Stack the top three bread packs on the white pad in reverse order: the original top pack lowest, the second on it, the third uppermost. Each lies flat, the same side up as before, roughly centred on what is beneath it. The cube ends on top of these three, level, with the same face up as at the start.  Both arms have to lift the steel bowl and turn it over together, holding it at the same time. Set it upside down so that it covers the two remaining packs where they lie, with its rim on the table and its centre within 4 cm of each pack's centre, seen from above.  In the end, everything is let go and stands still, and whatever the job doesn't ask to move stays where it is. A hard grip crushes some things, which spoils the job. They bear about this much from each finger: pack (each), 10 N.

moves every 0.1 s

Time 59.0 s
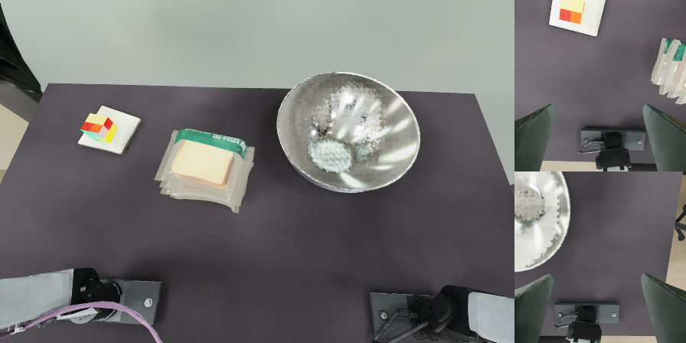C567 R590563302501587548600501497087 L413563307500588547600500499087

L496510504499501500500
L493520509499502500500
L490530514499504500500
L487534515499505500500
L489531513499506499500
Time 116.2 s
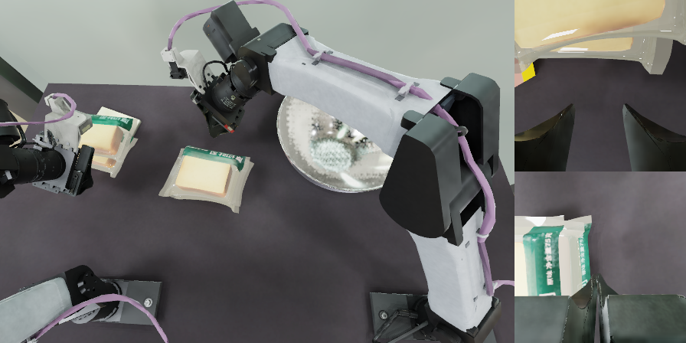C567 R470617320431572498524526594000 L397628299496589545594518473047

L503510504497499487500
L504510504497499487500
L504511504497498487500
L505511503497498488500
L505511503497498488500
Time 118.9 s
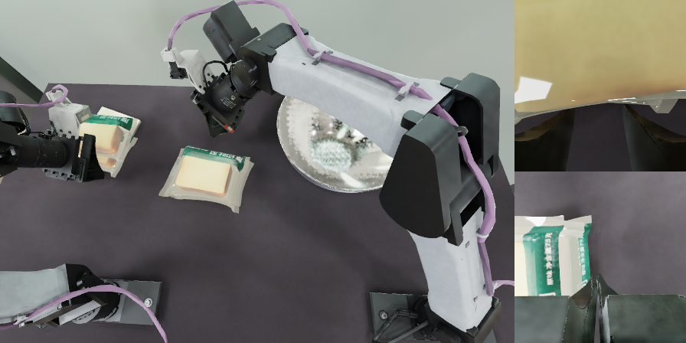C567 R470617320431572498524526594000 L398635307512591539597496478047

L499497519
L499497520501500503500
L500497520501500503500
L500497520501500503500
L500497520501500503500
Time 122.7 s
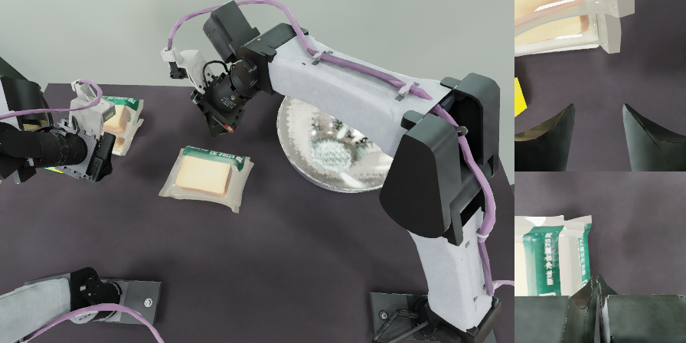C567 R470617320431572498524526594000 L409625306500587549590521462047

L515492488506507514500
L520494485506508515500
L519494488506506513500
L519492488508506513500
L521494484508506513500
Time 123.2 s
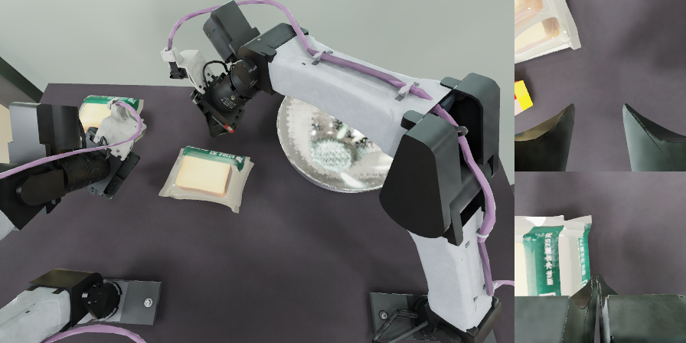C567 R470617320431572498524526594000 L420622300495582557577539451047

L517495486507504511500
L517494485507504511500
L520496482508505512500
L515497485507504509500
L514494485509504510500
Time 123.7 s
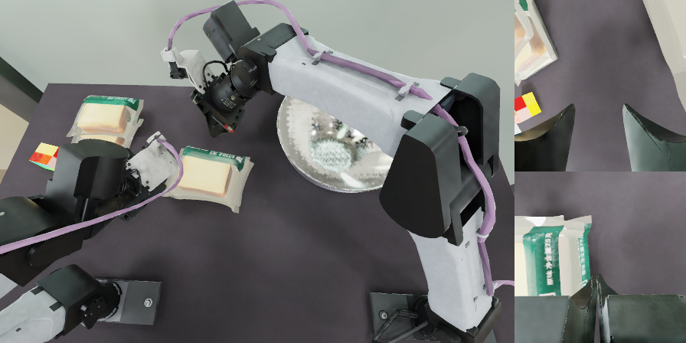C567 R470617320431572498524526594000 L431620293496575566562554443047

L518493483511506511500
L513495488509503508500
L512492489511502508504
L517490487512504510500
L526489484515509511500
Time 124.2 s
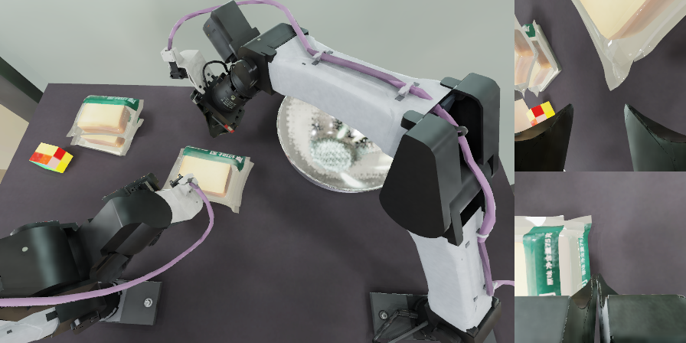C567 R470617320431572498524526594000 L442618285501567574541568439050

L528487487517508510500
L530485489520507509500
L534483491521507507500
L538482493521507503500
L537484494520506501500
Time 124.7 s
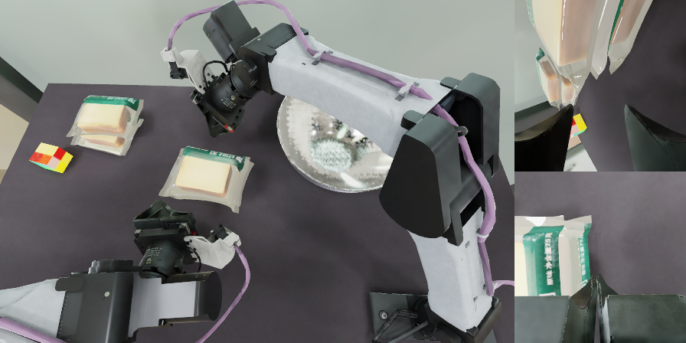C567 R470617320431572498524526594000 L454618277505553585513584447050

L531485496517505499500
L528489498516505499500
L526491499514504498500
L524492499513504500500
L521492499511504499500
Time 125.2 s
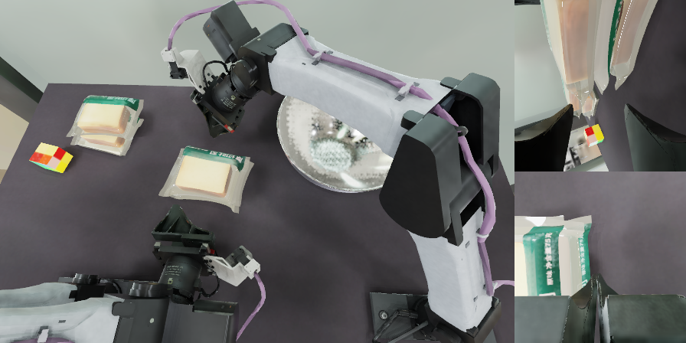C567 R470617320431572498524526594000 L461618276510541591503591459050

L520492499510503499500
L518493500511504501500
L517495501512505503500
L516495502513505505500
L510496503513505508500
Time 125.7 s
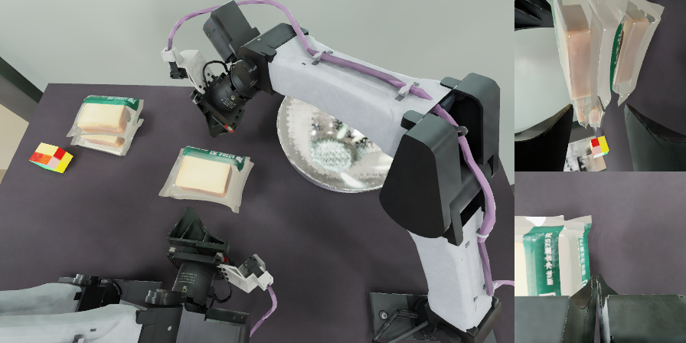C567 R470617320431572498524526594000 L468619275516532594502595468050

L503496503511503508500
L500495502508502507500
L500496501506501504500
L501497501505500502500
L500498500504500502500
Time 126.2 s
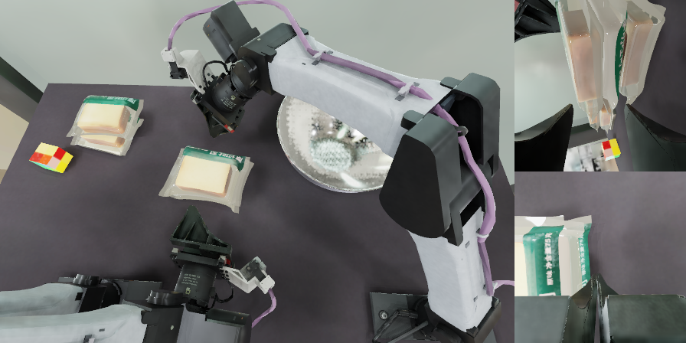C567 R470617320431572498524526594000 L468618276516527595495596473050

L500498500503500501500
L501498500
hold
hold
hold
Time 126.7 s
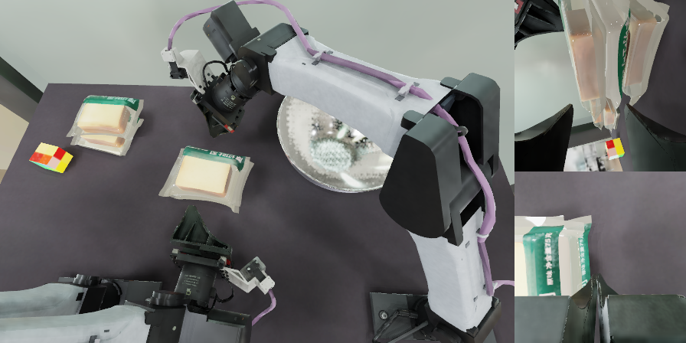C567 R470617320431572498524526594000 L468617276516525595494597476050

hold
hold
R499501497 L501500501
R498502494
R498504487 L500500503
R498503483 L499500504
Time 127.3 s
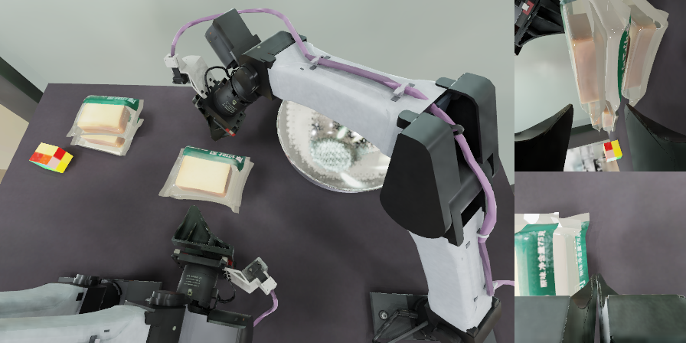C567 R471621319431572498524526593000 L469618276517525595496597476050

R496497480 L499500506
R493490479 L498499509
R493487482 L497498511
R495488485 L497498512500500504500
R497489488 L498499513500500505500
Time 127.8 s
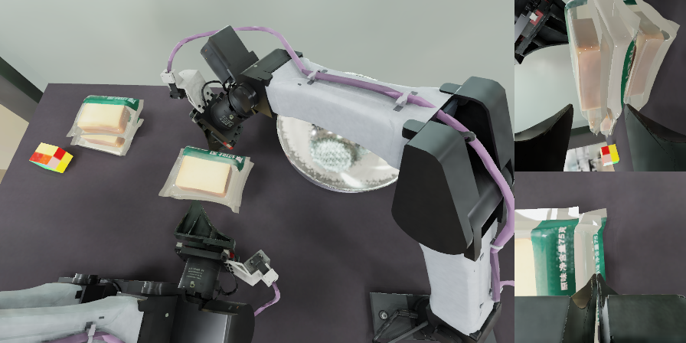C567 R469622313431573498524526593000 L470617279517523596500597477050

R497490488 L499501514499501506500
R497490488 L499500514498501507500
R496490488 L499500514498502507500
R496490490 L501499514498502506500
R496490492 L501498515498503505500
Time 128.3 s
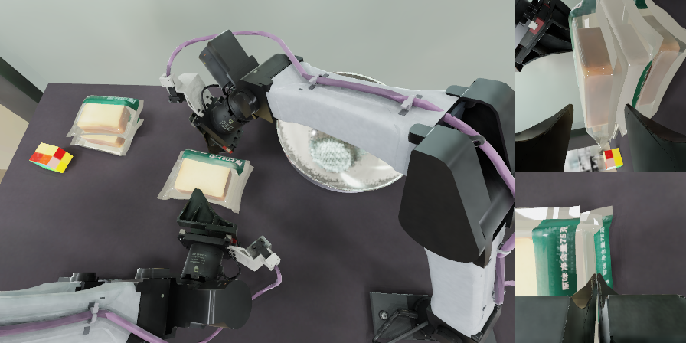C567 R469622311432573498525526593000 L470617285515522596499597478050

R497490493 L501497514498503505500
R497490494 L502496513498503506500
R497490494 L503496511498503504500
R496489493 L503496511498503502500
R496490493 L503497508498503501496
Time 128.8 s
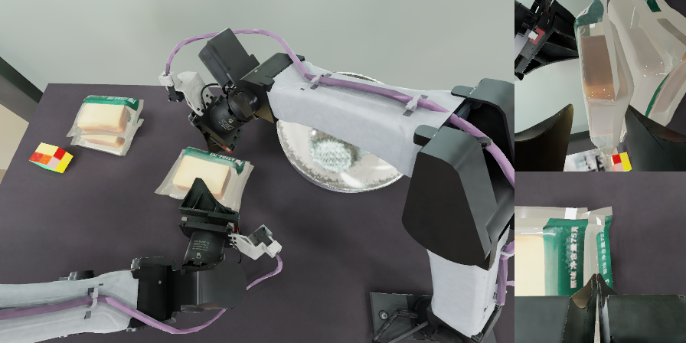C567 R469620311431573499525525594000 L471615289515523596495597477050

R496494493 L502499505498503501500
R499498497 L502500503498503500495
L502499503498502499495
L501499502498501499495
L501499502498501499495
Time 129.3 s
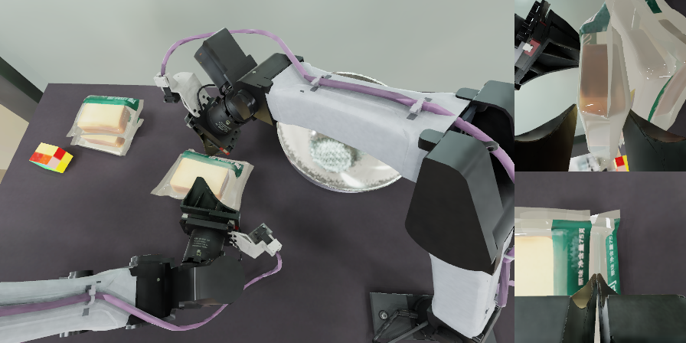C567 R468619310431572499524525594000 L471615290516524596494597477041

L501499501499501499495
L502499501499501499495
L501500501500501500495
L500500500500500500495
hold
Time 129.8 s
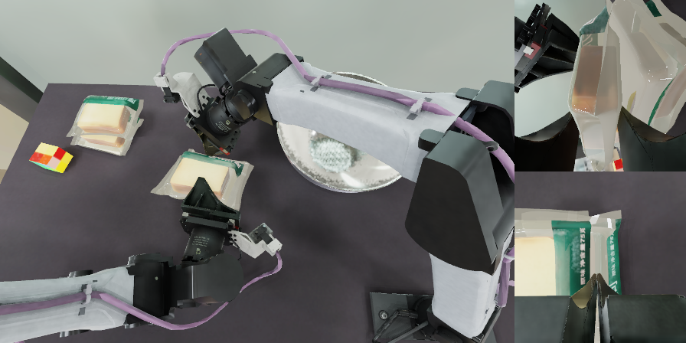C567 R468619309431572498524525594000 L471615290517525595494597476034

hold
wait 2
L499500500500500500495
L499499500500500500495
L499499500500500500495
L500499500500500500508
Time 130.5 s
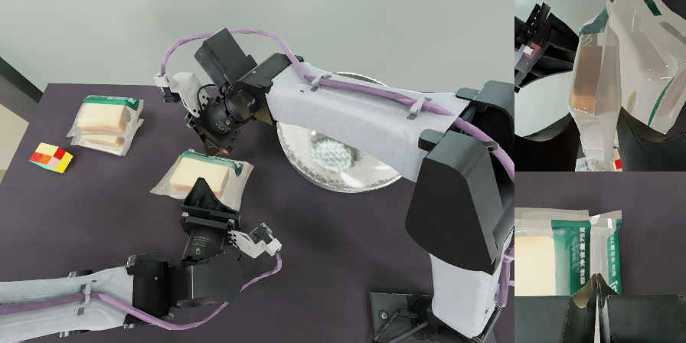C567 R468619309431572498524525594000 L471615290517525595494597475032

R500500502 L500496500
R501500504 L500494499
R502498511 L501487497
R502497517 L502483496
R501495524 L505480496501499495500
